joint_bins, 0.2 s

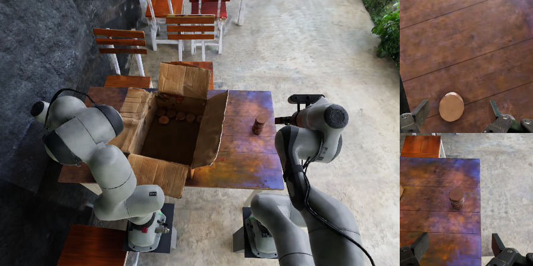R joints -5 -64 -5 -161 -1 126 -10, 356 -338 399, 50 -1 -87, 3 -100 3, 87. L joints 13 14 34 -129 -34 142 91, 409 676 127, 23 -8 -97, -32 -95 1, 84. Camera -188 20 1242, 49 2 -87, 5 -100 0

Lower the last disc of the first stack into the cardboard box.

128 128 128 128 128 128 128 254 135 138 122 131 119 130 138 246
